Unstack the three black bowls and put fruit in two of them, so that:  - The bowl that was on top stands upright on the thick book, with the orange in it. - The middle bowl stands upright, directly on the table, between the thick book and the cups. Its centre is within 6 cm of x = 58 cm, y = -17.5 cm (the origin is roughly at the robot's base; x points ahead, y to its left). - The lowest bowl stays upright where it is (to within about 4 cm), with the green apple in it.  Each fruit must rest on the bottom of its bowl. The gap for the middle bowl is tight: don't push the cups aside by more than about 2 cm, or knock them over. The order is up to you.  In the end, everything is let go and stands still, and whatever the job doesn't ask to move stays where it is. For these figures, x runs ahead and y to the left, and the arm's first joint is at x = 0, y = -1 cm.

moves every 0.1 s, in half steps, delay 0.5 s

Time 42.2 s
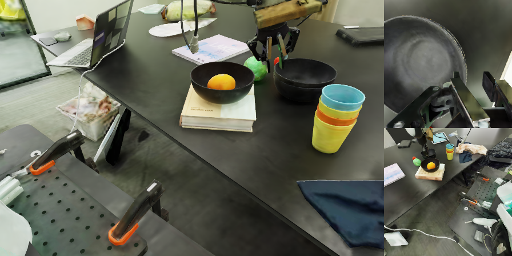C537 R559581422522597501403522491035e480455345

R512514510
R512510510
R510508508
R510508508
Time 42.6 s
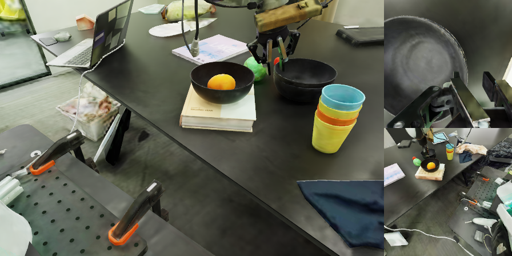C537 R559582422522597501403522491035e480457345

R506506506
R502504504
hold
hold
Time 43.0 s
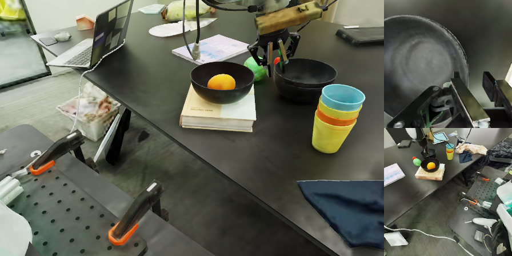C537 R560583422523597501403523491035e481458346

R496498500
R496498500
hold
hold
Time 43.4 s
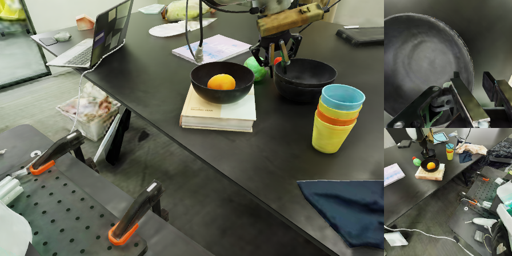C537 R562584423523597502403523491035e481459346

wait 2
R498498498500500502465
R498498498500500500465
R498498498500500500468
R498498498500500500478
R498498498500500500488
hold
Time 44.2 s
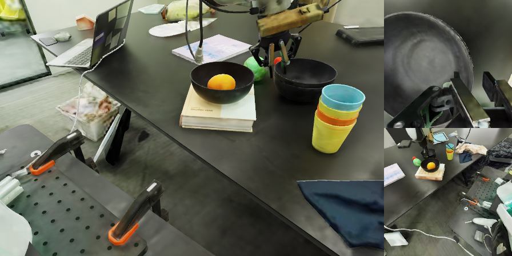C537 R561584423523597502403523491032e481460346

R498476498
R498452498
R496424498
R494404494
